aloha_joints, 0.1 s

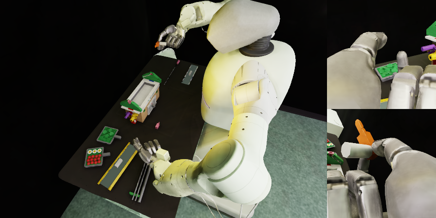R joints 111 -67 -6 116 57 -35 -36, 450 -76 419, 43 90 11, 9 -16 98, 13, tips -29 -86 195, -26 -103 195, -15 -76 100, 4 -80 92, 22 -87 79. L joints 147 -78 -106 100 80 36 -23, 395 364 191, 82 -37 44, 12 -64 -76, 29, tips -34 85 195, -32 121 194, -12 79 98, 5 80 91, 24 86 80. Camera 148 690 863, 22 -61 -76, -94 -34 0
[2.570, -1.368, -1.847, 1.753, 1.404, 0.627, -0.402, 0.31, -0.034, 0.085, 0.195, -0.032, 0.121, 0.194, -0.012, 0.079, 0.098, 0.005, 0.080, 0.091, 0.024, 0.086, 0.080, 1.935, -1.165, -0.107, 2.022, 0.987, -0.612, -0.627, 0.14, -0.029, -0.086, 0.195, -0.026, -0.103, 0.195, -0.015, -0.076, 0.100, 0.004, -0.080, 0.092, 0.022, -0.087, 0.079]

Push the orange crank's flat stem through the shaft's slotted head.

[2.570, -1.368, -1.847, 1.753, 1.404, 0.627, -0.402, 0.33, -0.034, 0.085, 0.195, -0.032, 0.121, 0.194, -0.012, 0.079, 0.098, 0.005, 0.080, 0.091, 0.024, 0.086, 0.080, 2.016, -1.166, -0.198, 2.009, 0.856, -0.524, -0.650, 0.00, -0.029, -0.086, 0.195, -0.026, -0.104, 0.195, -0.015, -0.076, 0.100, 0.004, -0.080, 0.092, 0.022, -0.087, 0.079]
